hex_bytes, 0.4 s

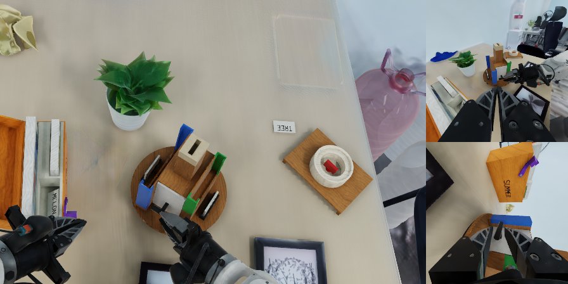R 114 1102 401, -65 30 69, -18 -95 24, 23. L -56 940 318, 66 50 56, 65 0 -76, 0. Camera 1170, 17 87 47, 98 -19 0

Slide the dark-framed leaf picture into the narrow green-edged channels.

8117F975582F81D7FC9017E68108127FC7FF7F6FFF
